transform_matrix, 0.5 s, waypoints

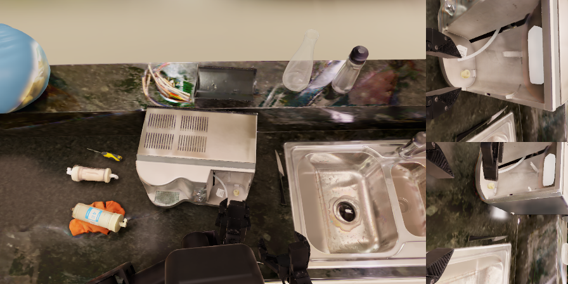R 268 -223 131, 80 13 -58, 14 -99 -1, 103. L 371 -93 120, 76 -12 -64, -16 -99 -1, 49. Camera 37 -3 1291, 44 -2 -90, -2 -100 1
right matrix: 0.578 0.145 0.803 0.268 0.073 -0.989 0.126 -0.223 0.812 -0.014 -0.583 0.131; gripper: 0.103
left matrix: 0.629 -0.160 0.761 0.371 -0.106 -0.987 -0.119 -0.093 0.770 -0.006 -0.638 0.120; gripper: 0.049

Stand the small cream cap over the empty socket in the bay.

left matrix: 0.630 -0.175 0.757 0.334 -0.111 -0.985 -0.135 -0.089 0.768 0.001 -0.640 0.140; gripper: 0.075
